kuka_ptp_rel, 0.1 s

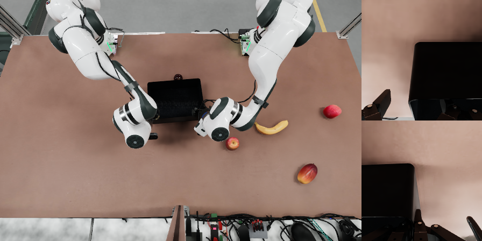R joints 22 55 10 -66 10 85 26, 472 -166 83, -65 -3 -76, 6 -100 -1, 5. L joints -19 49 -17 -79 -12 96 -34, 443 142 78, -64 -8 -76, 11 -99 2, 79. Camera 854 23 1043, -33 -1 -94, 0 100 -1

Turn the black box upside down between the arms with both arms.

R: GRIP(0.1)
L: PTP_REL {A1 -0.01, A2 -0.01, A3 -0.03, A4 0.01, A5 0.07, A6 0.01, A7 -0.02}
L: GRIP(78.4)
